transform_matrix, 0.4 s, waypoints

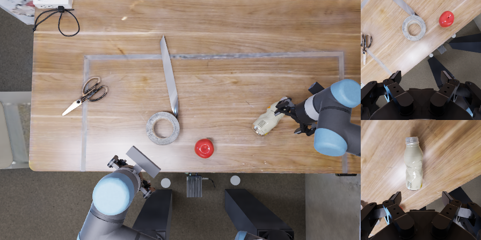R 488 -248 166, -22 22 -95, -68 -73 -1, 85. L 336 253 321, 1 0 -100, -66 -75 -1, 85. Camera 450 120 1199, 5 0 -100, -1 -100 0
right matrix: 0.699 -0.679 -0.224 0.488 -0.643 -0.734 0.218 -0.248 -0.313 -0.008 -0.950 0.166; gripper: 0.085
left matrix: 0.754 -0.657 0.015 0.336 -0.657 -0.754 -0.003 0.253 0.013 -0.007 -1.000 0.321; gripper: 0.085

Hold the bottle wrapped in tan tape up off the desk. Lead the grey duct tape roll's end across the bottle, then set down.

right matrix: 0.664 -0.690 -0.288 0.517 -0.635 -0.724 0.268 -0.241 -0.393 0.004 -0.919 0.106
